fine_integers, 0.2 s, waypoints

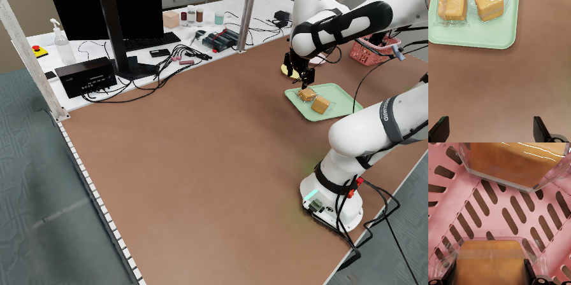R 435 -746 46, -2 -1 -100, -90 -43 3, 69. L 338 351 253, -7 -30 -95, -97 25 0, 89. Camera -44 1165 767, 47 -48 -75, -63 -77 10
43510,-74563,4575,26379,-16677,-232,6898,33833,35061,25325,17673,-22728,2869,8880

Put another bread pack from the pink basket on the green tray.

43127,-74381,5536,26378,-16655,-261,6914,33831,35055,25318,17665,-22734,2880,8880
